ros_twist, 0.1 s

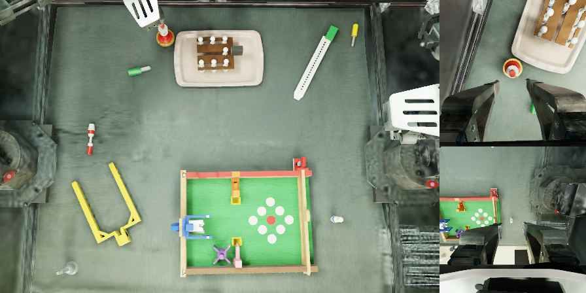R 1 -297 338, -1 1 -100, 0 -100 -1, 29. L 323 127 129, 10 -25 -96, -93 -36 0, 35. Camera -116 -4 858, 18 -2 -98, 0 -100 2

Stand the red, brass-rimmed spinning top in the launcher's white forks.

right_twist: {linear: {x: 0.000, y: 0.000, z: 0.000}, angular: {x: 0.00, y: 0.00, z: 0.00}}
right_gripper: {position: 0.030}
left_twist: {linear: {x: -0.004, y: -0.020, z: -0.051}, angular: {x: 0.00, y: 0.00, z: 0.00}}
left_gripper: {position: 0.035}
